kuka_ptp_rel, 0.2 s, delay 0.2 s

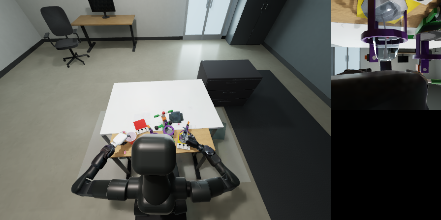R joints -20 -52 31 -4 -125 8 -40, 446 -205 139, 91 23 -34, -25 97 0, 64, tips -55 81 168, -60 161 179, -50 91 113, -69 94 108, -86 95 101. L joints -9 60 -13 -18 29 -4 -14, 401 296 103, 23 -17 -96, 83 -48 29, 43, tips -5 114 152, -4 178 160, 16 107 102, 27 112 103, 43 113 105. Camera -95 -35 1141, 63 1 -78, 2 -100 0

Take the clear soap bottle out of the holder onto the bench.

R: GRIP(62.1)
L: PTP_REL {A1 -0.66, A2 1.44, A3 1.12, A4 -2.07, A5 -2.16, A6 1.53, A7 -2.03}
L: GRIP(50.4)
